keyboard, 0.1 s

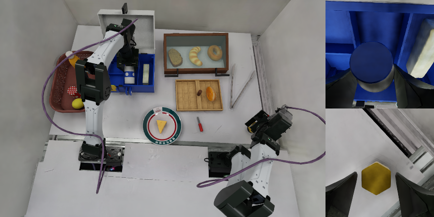R 480 779 169, 52 69 50, 69 0 -72, 66. L -167 769 475, -1 99 10, 100 1 1, 52. Camera 839, 1 95 31, 100 -2 0

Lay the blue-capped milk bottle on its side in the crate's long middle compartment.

R> f1 L> f4 x41
